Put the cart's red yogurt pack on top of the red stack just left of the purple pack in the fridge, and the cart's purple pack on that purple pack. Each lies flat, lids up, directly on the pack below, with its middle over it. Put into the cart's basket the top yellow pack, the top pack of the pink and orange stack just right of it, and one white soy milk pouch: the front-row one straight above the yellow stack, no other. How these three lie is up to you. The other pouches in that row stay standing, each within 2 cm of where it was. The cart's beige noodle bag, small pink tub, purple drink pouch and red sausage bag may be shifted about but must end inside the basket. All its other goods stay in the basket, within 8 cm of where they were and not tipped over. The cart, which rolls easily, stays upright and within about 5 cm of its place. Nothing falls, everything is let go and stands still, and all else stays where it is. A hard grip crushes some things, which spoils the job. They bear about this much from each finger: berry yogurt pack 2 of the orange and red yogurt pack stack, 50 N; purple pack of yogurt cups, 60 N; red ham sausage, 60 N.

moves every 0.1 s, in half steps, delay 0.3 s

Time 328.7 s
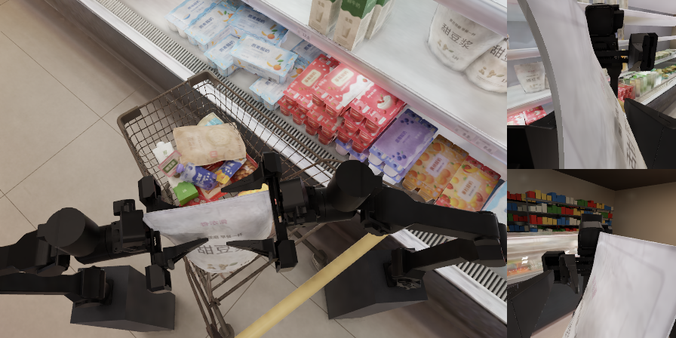C564 R491637299401497486487494599083 L483645297598498518519509402039

R520514504500500494500
R520512504498500494500
R520512504
R518512504
R514512504500500494500
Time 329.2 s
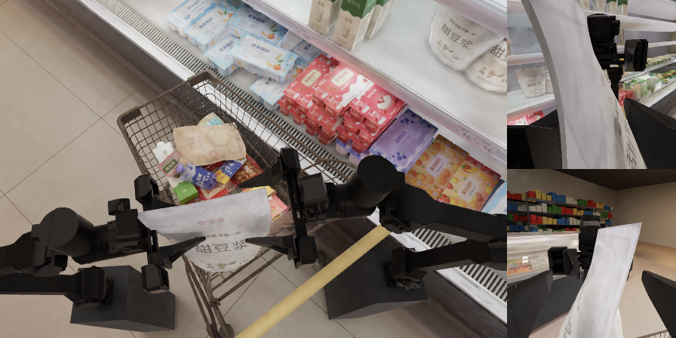C564 R498635300401497487487494599085 L482643297598495518519509402039

R512512504500500494500
R512512504
R509514503
R507514502
R506516504
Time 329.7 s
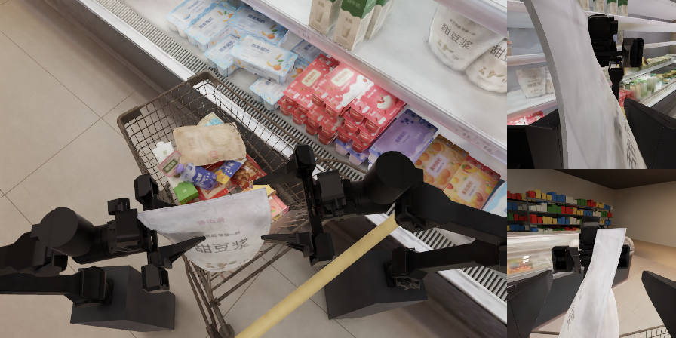C564 R504634301401497487487494599085 L482643297598494518519509402039

R503516503
R503516503
R503514503
R501514502
R501514502
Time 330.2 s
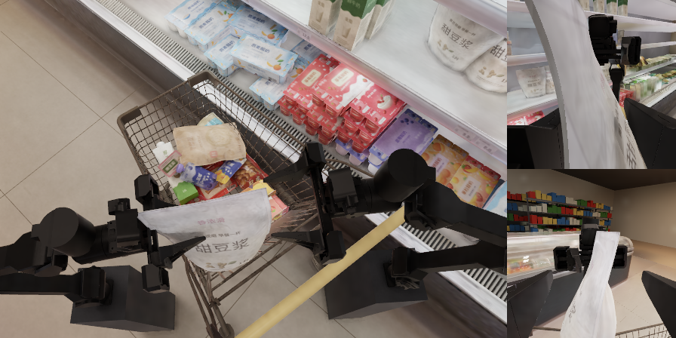C564 R508633301401497487487494599085 L482643297598495518519509402039

R501514504
R503514503
R501514502
R501514504
R501514502
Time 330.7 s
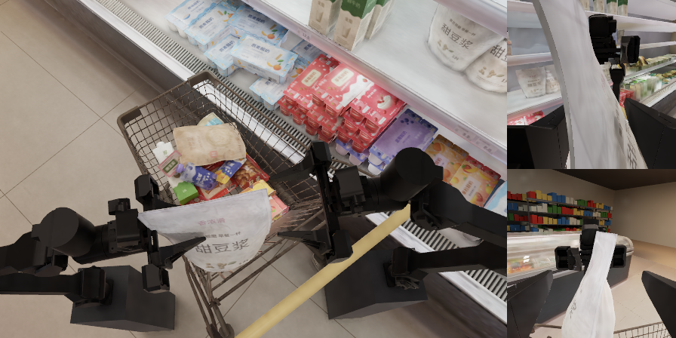C564 R510632301401497487487494599085 L482643297598495518519509402039

R503514503
R501514504
R497516503
R492516503
R492516503
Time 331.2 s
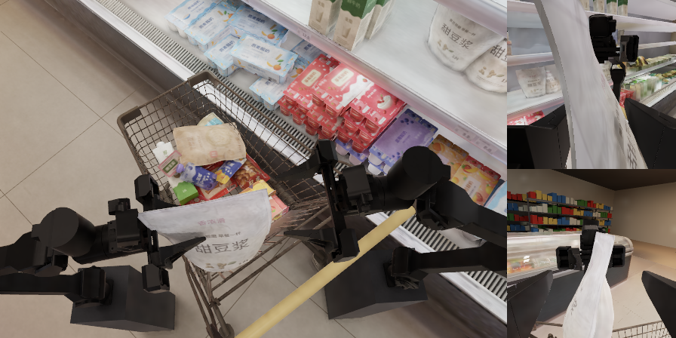C564 R512632302401497487487494599085 L482643297598495518519509402039

R492516503
R492516503
R496512499
R496508499
R498504501
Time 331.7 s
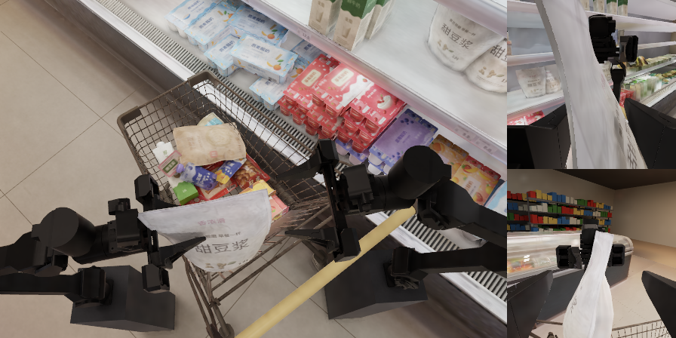C564 R512632302401498487487494599085 L482643297598495518519509402039

hold
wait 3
L488504515496494501490
L462504538489482499490
L455508542487480500490
L474504523493488498490
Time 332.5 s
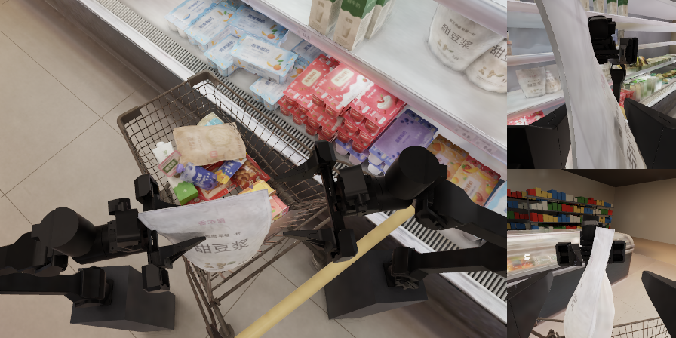C564 R512634302401499486486495599085 L482643298598495519519509402039

L494502506
hold
hold
hold
hold
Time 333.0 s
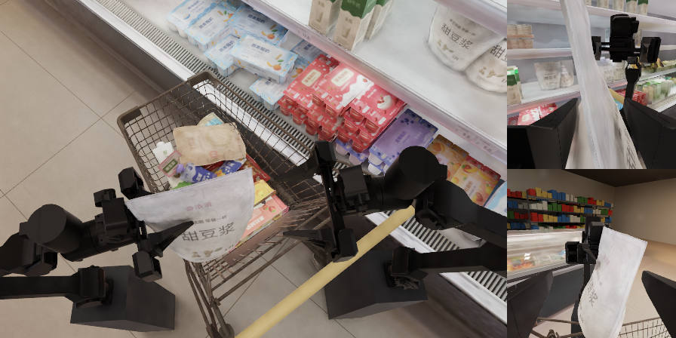C564 R512634302401499486486495599085 L476644304596495529529503404038

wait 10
L506502504498500501490
L526516521496494506490
L549536541493488511490
L571556563492482515490
L583580584489476518490
L588602601486470521490
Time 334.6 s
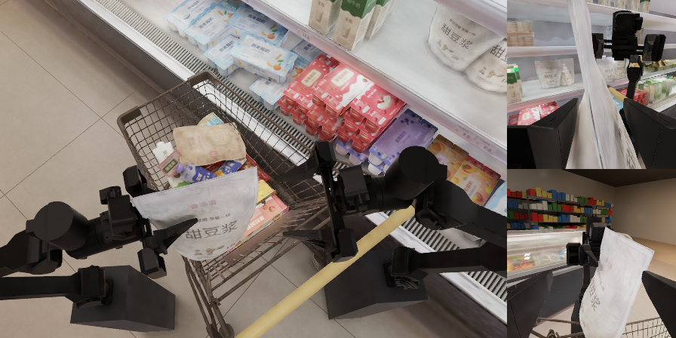C564 R512634302401499486486495599085 L479646306595498531531502405038

L584624615484468522490
L573640625485466524490
L556654631485466524490
L536662629484464522490
L517664621484466522490
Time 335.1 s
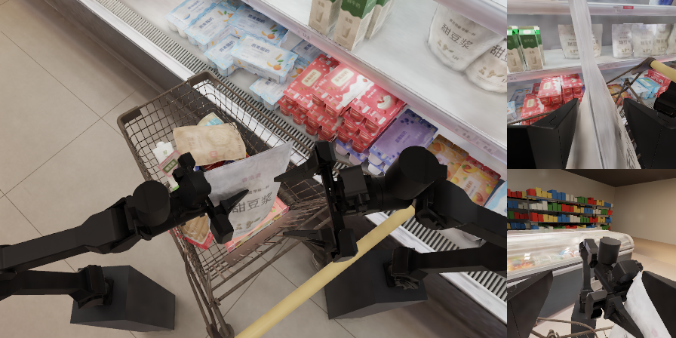C564 R512634302401499486486495599085 L499671330584518551552500415038

L500656608485468520490
L488642590487472517490
L480620572490476514490
L479590551493482511490
L486554528496490506490
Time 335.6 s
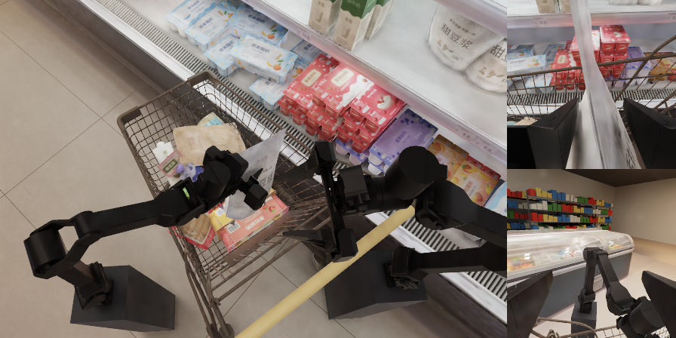C564 R512634302401499486486495599085 L504711359560541569574503433038

L494522513
L498504501
hold
hold
hold
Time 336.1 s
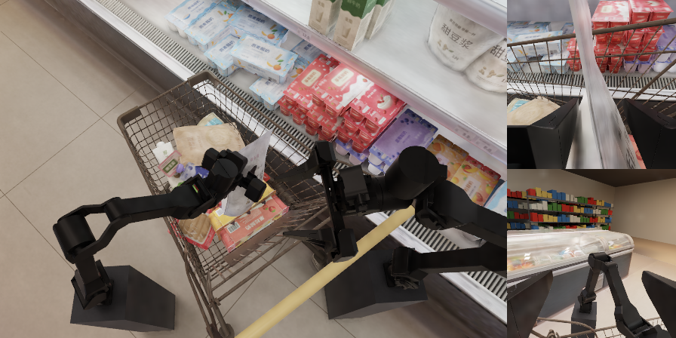C564 R512634302401499486486495599085 L500727369550547573581505442038

hold
L500504500
L500506500
L500510500
L500510500
L500512500
L500510500
L500510500
L500512500
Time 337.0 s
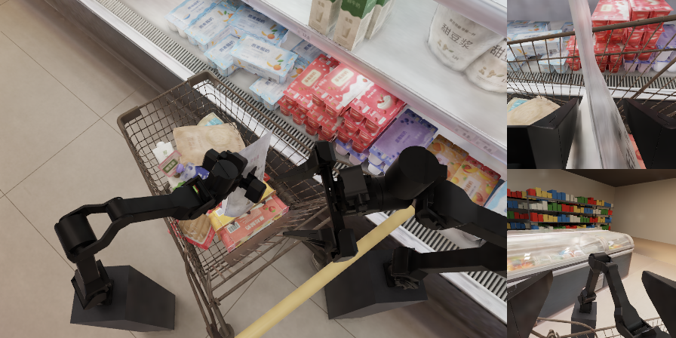C564 R512634302401499486486495599085 L500729368550547573581505441038

L500512500
L500512500
L500510500
L500510500
L500510500
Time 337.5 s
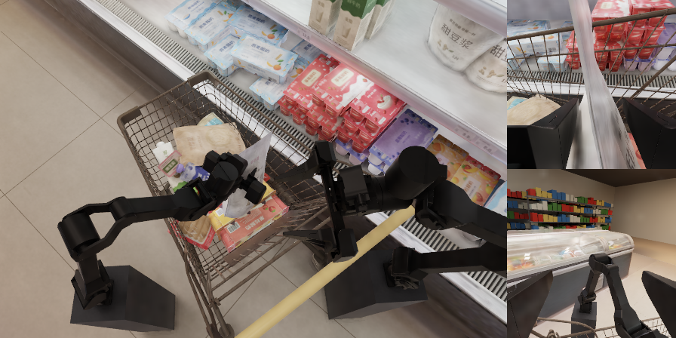C564 R512634302401499486486495599085 L500731368550547573581505441038

L500510500
L500510500
L499510498
L499510498
L498512501
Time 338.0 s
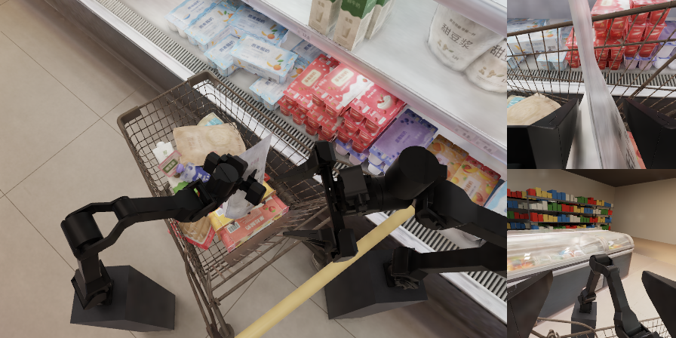C564 R512634302401499486486495599085 L500733368550547573581505441038

L498510501
L498510501
L500512500
L500510500
L500512500
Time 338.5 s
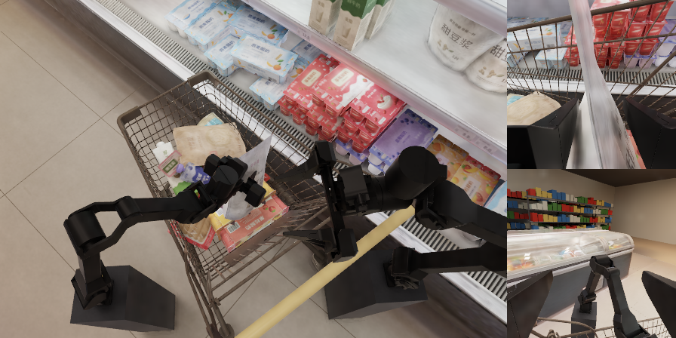C564 R512634302401499486486495599085 L500736368550547573581505441038

L500512500
L500512500
L500512500
L500510500
L499510498
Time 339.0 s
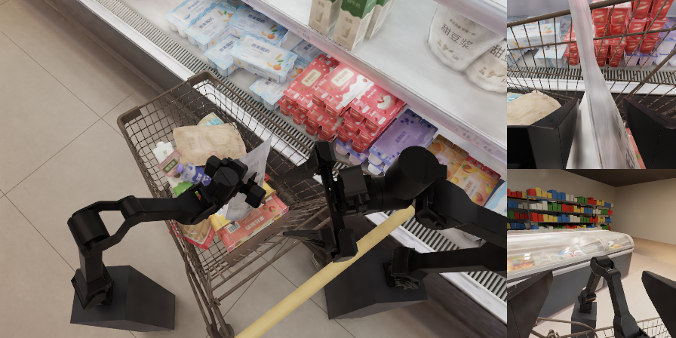C564 R512634302401499486486495599085 L500738368550547573581505441038

L497514499
L497516499
L498516501
L497518499
L496516495
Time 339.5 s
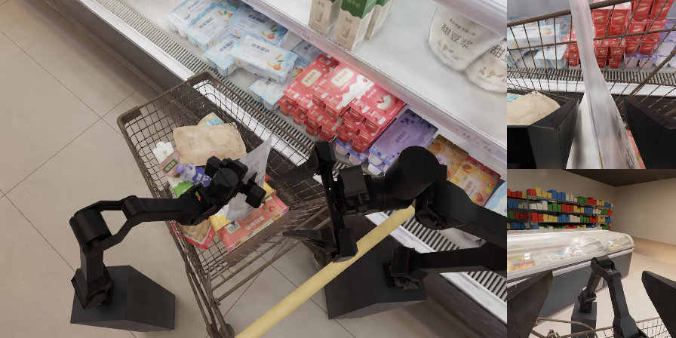C564 R512634302401499486486495599085 L500738368551545573581504441038

L493516492495500504490
L491516490496500506490
L490514489496500506490
L489516487496500506490
L489516487496500506490
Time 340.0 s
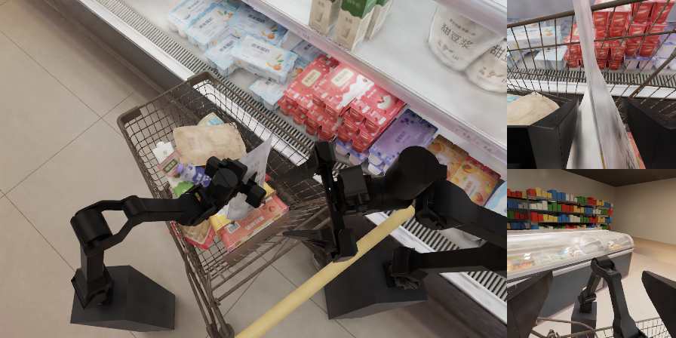C564 R512634302401499486486495599085 L500738369551545574581503442037

L490516489496500506490
L492516488496502506490
L492516488495500504490
L490516489496500506490
L490516489496500506490
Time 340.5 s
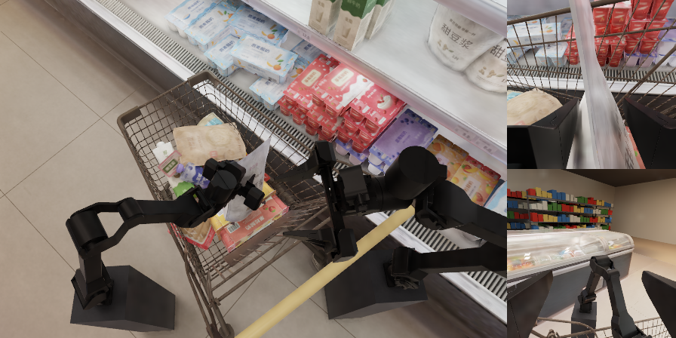C564 R512634302401499486486495599085 L499738367550546573581504442037

L490516489496502506490
L492516488495502504490
L491518486496500506490
L491516486496500506490
L489518487496502506490
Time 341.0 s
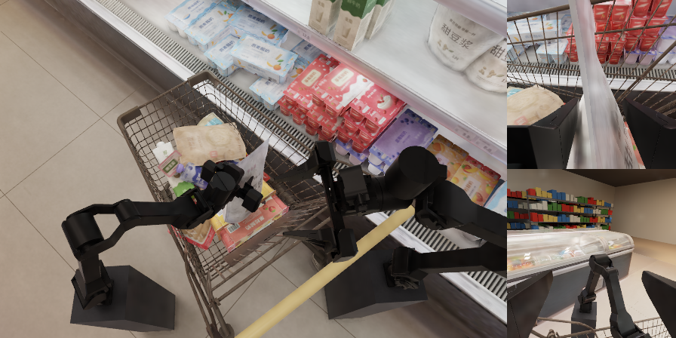C564 R512634302401499486486495599085 L497738365550548573582503442037

L490518489496502506490
L489518487496500506490
L491518486494500506490
L489518487494500506490
L490518489496500506490
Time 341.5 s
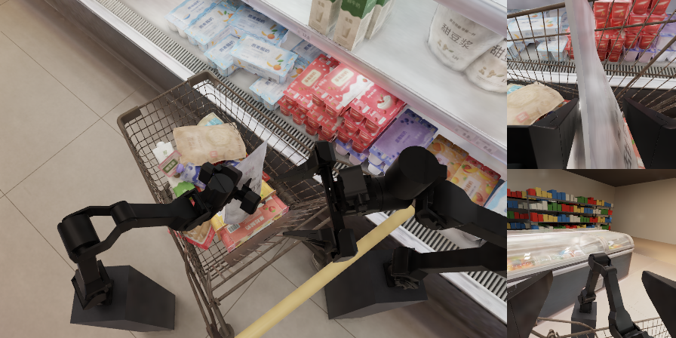C564 R512634302401499486486495599085 L496738363549549572582503442037

L490518489496502506490
L489518487496502506490
L489520487496500506490
L489520487496500506490
L491520486496502506490
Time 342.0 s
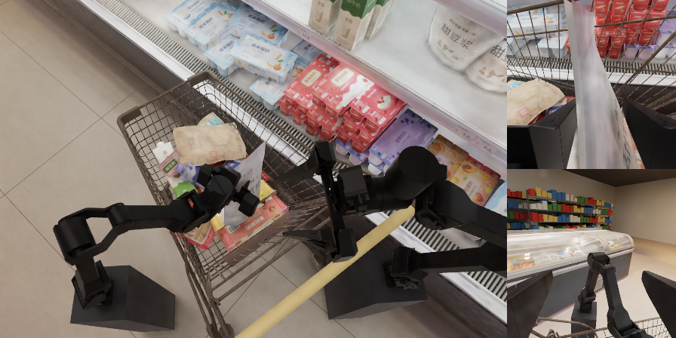C564 R512634302401499486486495599085 L495738361549551571582503442037

L489520487494502508490
L489520487494502508490
L491518486496500506490
L489520487496500506490
L489522487494500506490
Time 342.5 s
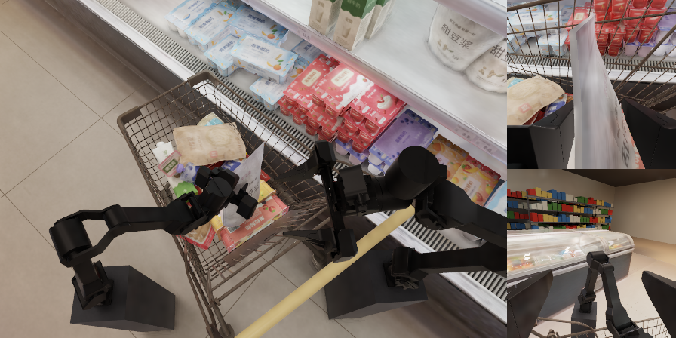C564 R512634302401499486486495599085 L494738359548552570582503442037

L489522487494502506490
L489522487496502506490
L489522487496502506490
L489522487494500508490
L489522487494500508490
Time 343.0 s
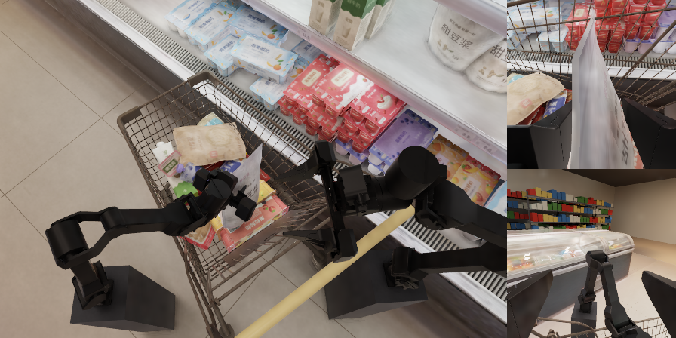C564 R512634302401499486486495599085 L493738358548553570582502442036

L491522486496502506490
L487524485494502506490
L487524485494502508490
L489522487494500508490
L489524487494500506490
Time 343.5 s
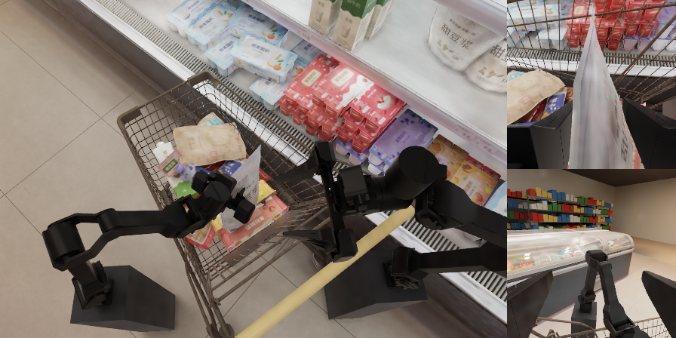C564 R512634302401499486486495599085 L492739356547555569582502442036

L489524485494502506490
L487524485496502508490
L487524485494502508490
L487526485494500508490
L489524487494500508490
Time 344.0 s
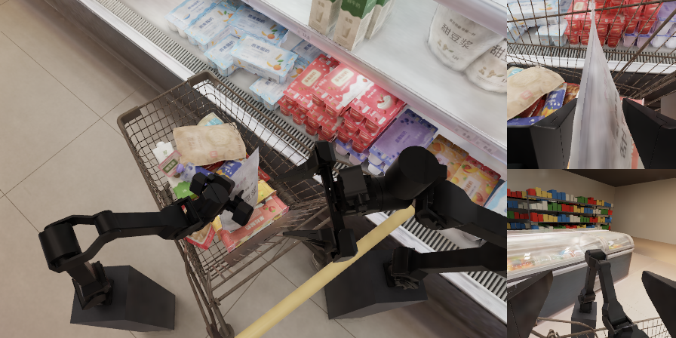C564 R512634302401499486486495599085 L490739354547556568582502442036

L487526487494502508490
L487524487494502506490
L487528485494500508490
L487526485494500508490
L487526485494502508490
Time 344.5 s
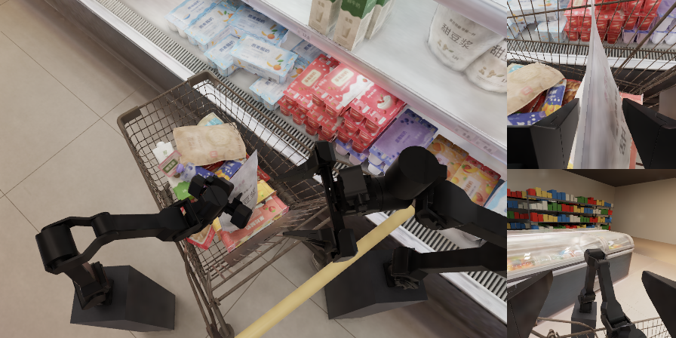C564 R512634302401499486486495599085 L489740352546558567582502442036

L487528485494502508490
L487526485494502508490
L486526484494502508490
L486526484494502508490
L487526487494500508490
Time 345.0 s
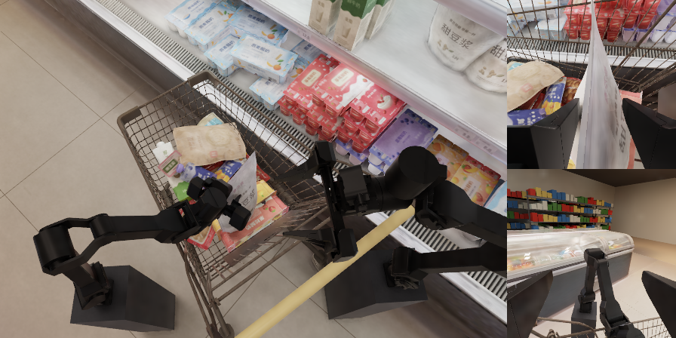C564 R512634302401499486486495599085 L489740351546558567582501442036

L489526491494500508490
L489526493494502508490
L489524491496502508490
L491524490496502508490
L491526490496502508490
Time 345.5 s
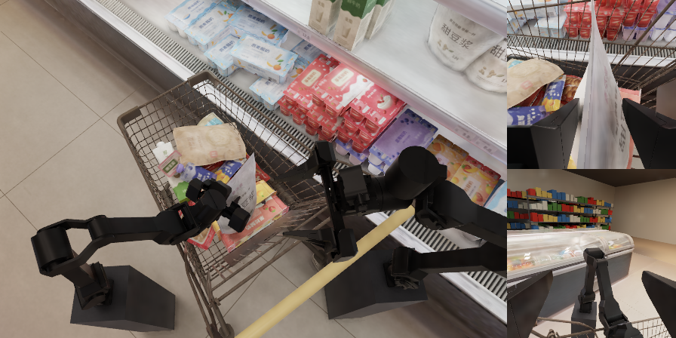C564 R512634302401499486486495599085 L488740350546559567582501443036

L500500500500500500490
L500500500
L499506498
L497508497
L497510497
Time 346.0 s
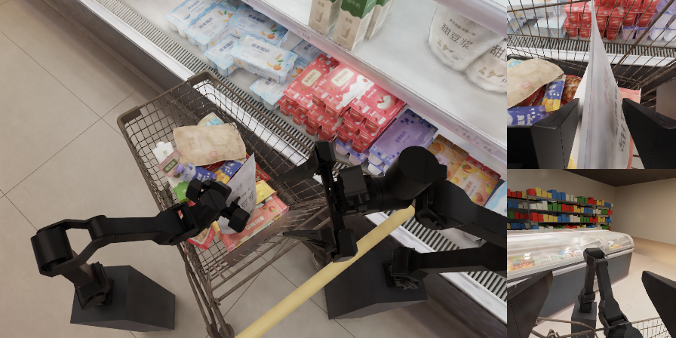C564 R512634302401499486486495599085 L488740350546559566582501442036

L497510497499500503540
L497510497499500503540
L491468492499500503540
L490418489500500500526
L494386489501500497506
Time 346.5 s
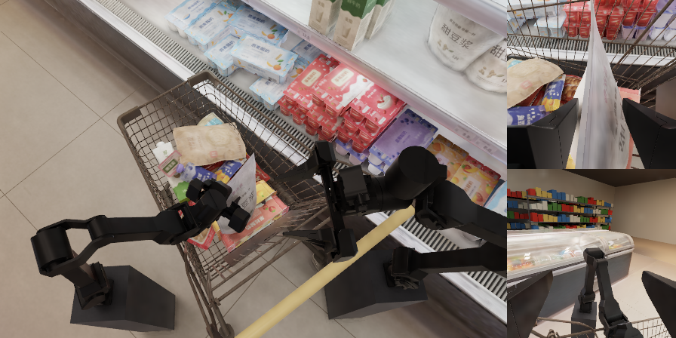C564 R512634302401499486486495599085 L488741349546560566582501442049

L496384487
L492386490
L492386488
L496430493
L497476499
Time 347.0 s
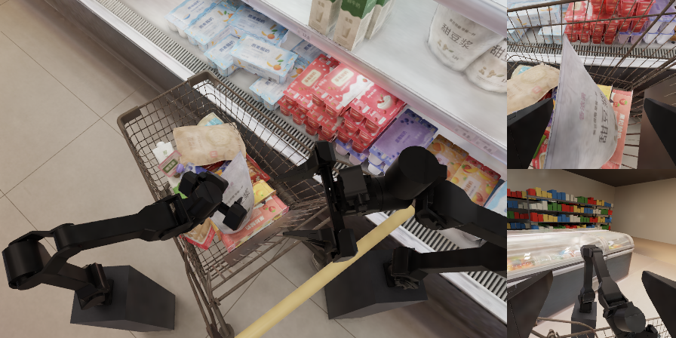C564 R512634302401499486486495599085 L486721346545562564581503441086

hold
L501496502
L501496502
L501494502
L501496502
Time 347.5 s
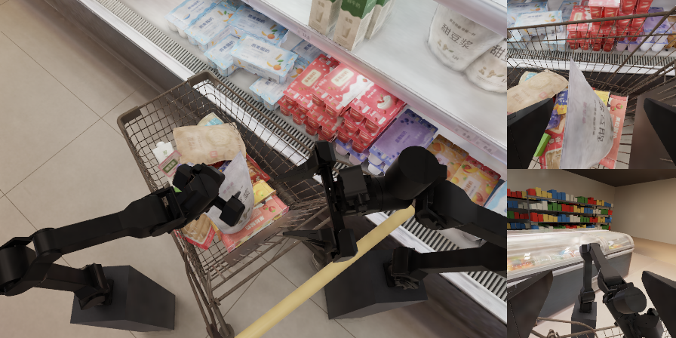C564 R512634302401499486486495599085 L485710344545562564581502441086

hold
hold
hold
hold
hold
hold
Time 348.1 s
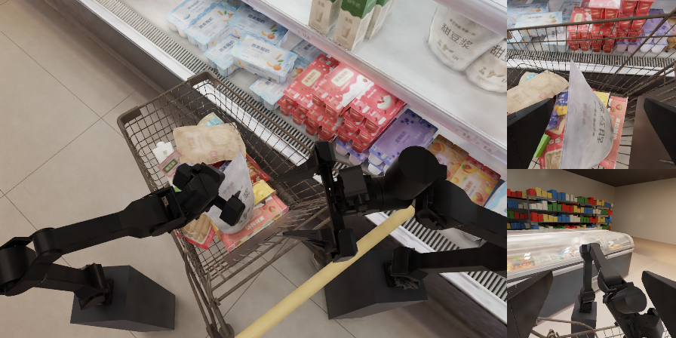C564 R512634302401499486486495599085 L485710345546561565581502441086

hold
hold
hold
hold
hold
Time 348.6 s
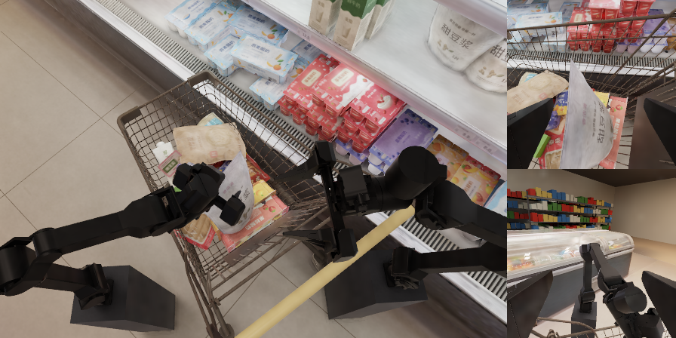C564 R512634302401499486486495599085 L485710345546561565581502441086

hold
hold
hold
hold
hold
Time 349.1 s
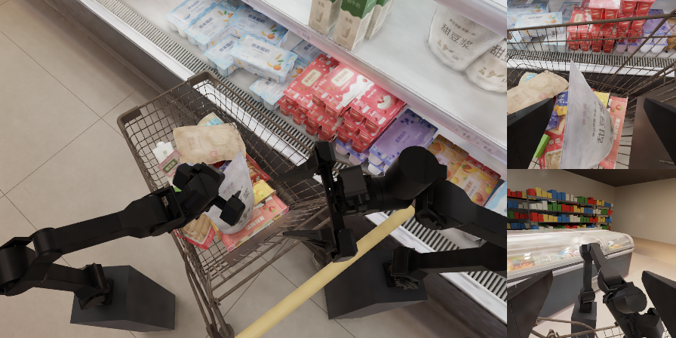C564 R512634302401499486486495599085 L485710345546561565581502441086

done
